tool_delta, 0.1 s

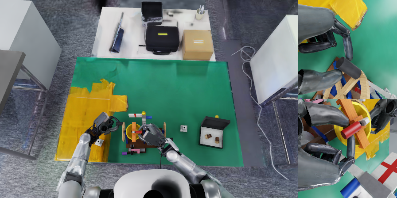R -46 1094 294, -93 37 5, 0 -12 99, 16, tips 64 134 60, 40 126 139, 26 99 68, 2 107 71, -20 113 68. L -179 1182 368, 98 21 -1, 0 -9 -100, 20, tips 48 -127 84, 7 -127 145, -8 -97 68, -29 -99 69, -49 -98 67. Camera 1326, 1 91 41, 100 -1 0

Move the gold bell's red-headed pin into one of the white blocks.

R502500500500500500505t500500500i500500500 L500500500500500500480t500500500i500500500
